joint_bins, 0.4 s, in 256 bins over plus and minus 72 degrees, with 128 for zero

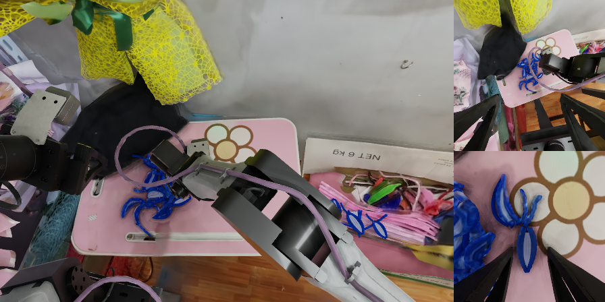R joints 61 167 118 -25 16 40, 313 182 298, 38 10 -92, 31 -95 3, 51. L joints 24 52 44 -58 16 31, 206 314 628, 47 -10 -88, -19 -98 1, 89. Camera 61 -2 1030, 41 17 -89, 19 -98 -10

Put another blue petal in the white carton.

128 131 129 128 128 129 147 128 128 128 128 128 128 254
